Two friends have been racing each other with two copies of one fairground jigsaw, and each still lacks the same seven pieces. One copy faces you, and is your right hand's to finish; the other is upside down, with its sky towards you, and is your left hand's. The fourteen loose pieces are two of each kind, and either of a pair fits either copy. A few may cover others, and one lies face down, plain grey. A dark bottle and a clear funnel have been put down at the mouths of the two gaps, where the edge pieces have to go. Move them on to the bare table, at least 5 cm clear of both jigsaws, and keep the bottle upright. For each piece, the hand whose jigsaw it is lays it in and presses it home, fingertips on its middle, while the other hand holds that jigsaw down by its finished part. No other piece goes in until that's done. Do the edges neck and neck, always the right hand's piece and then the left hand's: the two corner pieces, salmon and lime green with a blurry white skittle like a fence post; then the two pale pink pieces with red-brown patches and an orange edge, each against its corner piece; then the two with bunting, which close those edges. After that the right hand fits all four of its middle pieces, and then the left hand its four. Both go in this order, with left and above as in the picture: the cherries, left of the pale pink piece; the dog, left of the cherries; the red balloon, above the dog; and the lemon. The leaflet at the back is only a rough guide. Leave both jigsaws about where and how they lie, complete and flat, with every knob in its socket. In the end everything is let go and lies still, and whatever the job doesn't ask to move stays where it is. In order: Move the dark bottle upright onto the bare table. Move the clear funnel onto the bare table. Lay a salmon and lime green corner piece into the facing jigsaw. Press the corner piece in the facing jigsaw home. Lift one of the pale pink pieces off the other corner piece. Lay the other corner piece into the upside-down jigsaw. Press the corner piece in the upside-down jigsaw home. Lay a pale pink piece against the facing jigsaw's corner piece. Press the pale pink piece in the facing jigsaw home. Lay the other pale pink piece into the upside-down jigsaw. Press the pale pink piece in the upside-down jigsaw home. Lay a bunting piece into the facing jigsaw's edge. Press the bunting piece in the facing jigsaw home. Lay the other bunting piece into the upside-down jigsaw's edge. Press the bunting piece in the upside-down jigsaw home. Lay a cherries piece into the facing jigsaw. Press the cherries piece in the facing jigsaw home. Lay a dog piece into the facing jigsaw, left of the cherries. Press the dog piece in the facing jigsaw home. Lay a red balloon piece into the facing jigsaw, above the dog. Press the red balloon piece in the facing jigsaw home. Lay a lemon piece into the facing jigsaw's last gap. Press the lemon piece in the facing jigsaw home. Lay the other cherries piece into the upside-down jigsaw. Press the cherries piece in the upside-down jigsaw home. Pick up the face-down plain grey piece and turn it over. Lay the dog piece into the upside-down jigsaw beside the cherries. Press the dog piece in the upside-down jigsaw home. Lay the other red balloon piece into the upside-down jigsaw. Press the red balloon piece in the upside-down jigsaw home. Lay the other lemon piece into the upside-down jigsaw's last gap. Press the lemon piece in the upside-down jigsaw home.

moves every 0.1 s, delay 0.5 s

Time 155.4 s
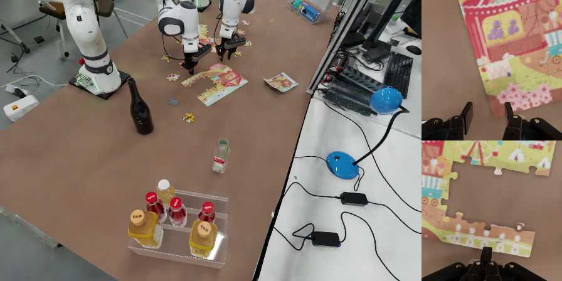C556 R487710505502600502442503418000e411556489 L536712541499600499413499450051e521593648

R529506571497458502500 L523486589500447499500
R530506571496458501500 L523486587500447499500
R530507571496458501500 L523486585500448499500
R530508572497458501500 L523487583500448499500
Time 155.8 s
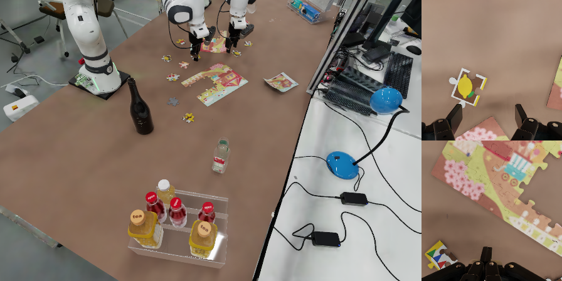C556 R493707529502600504479504402000e414559495 L546712565499600501449500414073e521578659

R528513563497463501500 L523489580499448499500
R526517555497467501500 L523491578499448499500
R520520534496477500500 L519497568499454499500
R514522518496486500500 L515502558499459499500
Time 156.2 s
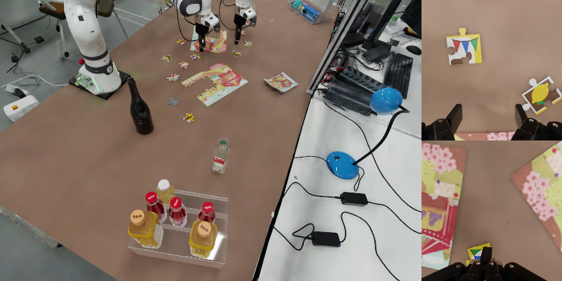C556 R500707552501600504519503402000e421566502 L555711590499600502498502400073e520567670

R509519505496491500500 L507506535499472499500
R505515499496494500500 L502508517499483499500
R503510498497495500500 L499506503499491499500
R502507497497495500500 L499506497499494499500
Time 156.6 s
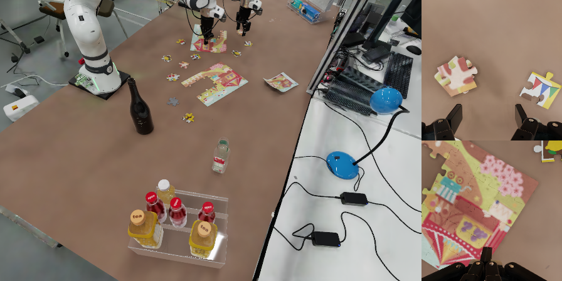C556 R507709572500600504551504414000e429574508 L565712614499600502548503412073e519561678

R502504497497496500500 L500505495499495499500
R502502497497496499500 L501505495499496499500
R501501497497496499500 L500502495499497500500
R501501496497496499500 L500500494499497500500
